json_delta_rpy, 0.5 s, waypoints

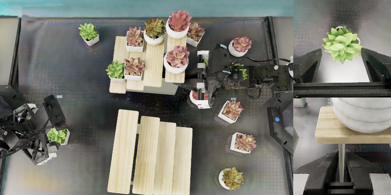R 97 -77 125, 7 92 -38, 100 -7 1, 7. L -52 269 76, 15 -25 -96, -88 -47 -1, 60. Camera -166 21 811, 29 -2 -96, 1 -100 2

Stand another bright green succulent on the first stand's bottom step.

{"right": {"grip": 0.00}, "left": {"position": {"x": 1.5, "y": -4.1, "z": -12.4}, "rotation": {"roll": -0.3, "pitch": 0.1, "yaw": 0.0}, "grip": 0.03}}
